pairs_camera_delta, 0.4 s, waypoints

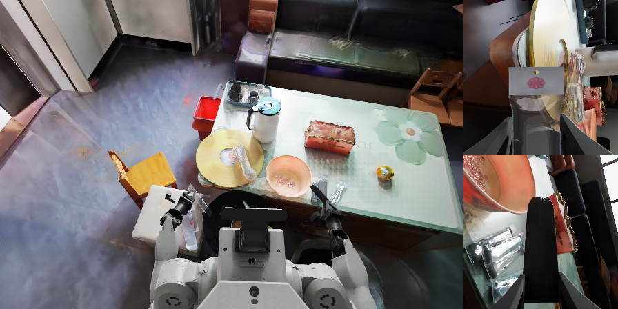R 442 233 1304, -3 -67 74, 37 -70 -61, 29. L -198 203 1415, 38 -47 79, 37 -70 -60, 42. Camera 1382, 0 -54 -84

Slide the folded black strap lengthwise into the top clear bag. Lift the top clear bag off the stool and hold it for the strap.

R: position x=-114 y=+8 z=-14 rotation rx=+14.2 ry=+9.9 rz=-18.1 grip=-11 | L: position x=+64 y=-53 z=-25 rotation rx=+15.7 ry=+12.7 rz=-15.6 grip=-10
